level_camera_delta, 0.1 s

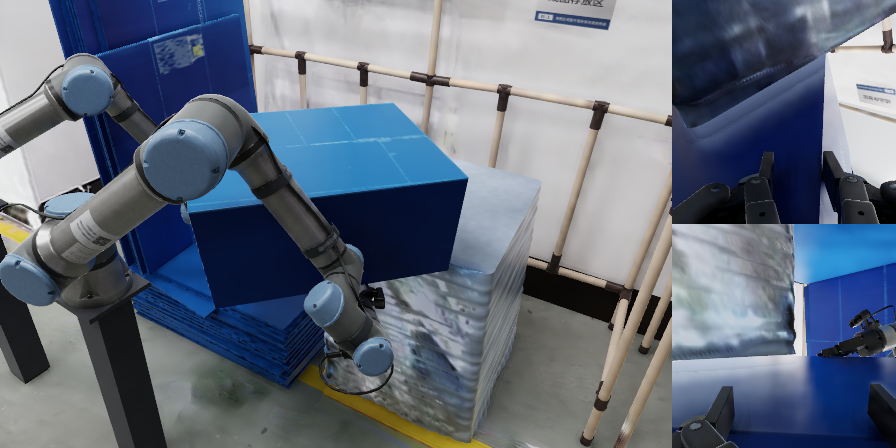R 35 832 1029, -15 24 96, -99 3 -16, 87. L -144 824 1457, 97 -25 -5, -4 -33 94, 36. Camera 1463, 1 54 84, 100 -1 0

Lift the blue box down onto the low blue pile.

R493497496500499500500 L489488492500499498499
